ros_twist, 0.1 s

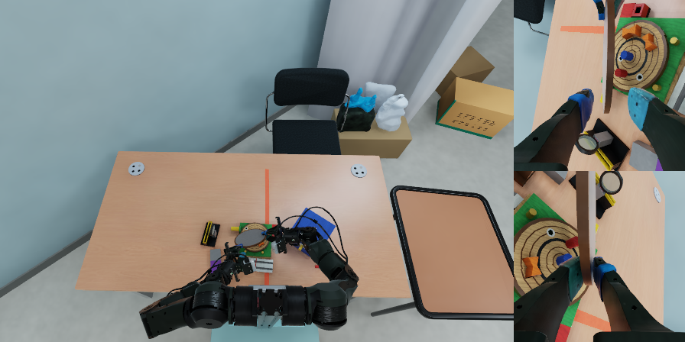R 301 5 136, 17 89 -42, 65 22 72, 6. L 225 95 176, 74 -40 -54, -65 -24 -72, 28. Camera -84 30 1320, 51 1 -86, 1 -100 0

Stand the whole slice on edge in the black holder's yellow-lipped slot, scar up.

right_twist: {linear: {x: -0.003, y: 0.011, z: -0.001}, angular: {x: 0.00, y: 0.00, z: 0.00}}
right_gripper: {position: 0.000}
left_twist: {linear: {x: 0.000, y: 0.000, z: 0.000}, angular: {x: 0.00, y: 0.00, z: 0.00}}
left_gripper: {position: 0.028}
